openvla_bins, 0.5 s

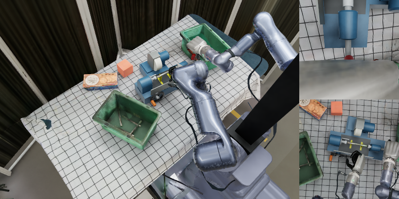R 250 -248 1233, -5 47 88, -49 -78 39, 35, tips -13 92 121, -28 122 144, -27 72 89, -41 85 76, -54 84 63. L 104 -88 1150, -60 47 65, 24 -67 71, 28, tips 1 98 114, 18 124 136, 22 85 85, 38 88 75, 62 88 84. Camera 1081, 0 -53 -85

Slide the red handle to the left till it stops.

127 130 132 127 129 127 38 129 130 124 128 124 127 128 128 128 128 128 128 128 128 128 118 159 129 97 122 194 96 128 128 129 128 129 128 128 128 128 128 128 128 128 128 128
